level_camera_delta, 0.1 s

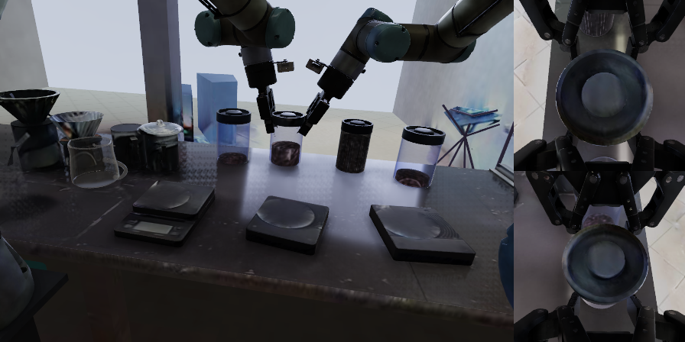R 137 226 844, -47 88 7, 14 0 99, 60. L 51 230 857, 25 97 -4, -14 0 -99, 61. Camera 334, 2 39 92, 100 -5 0

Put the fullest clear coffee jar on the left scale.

R497465499501500500501 L503465499500500499499
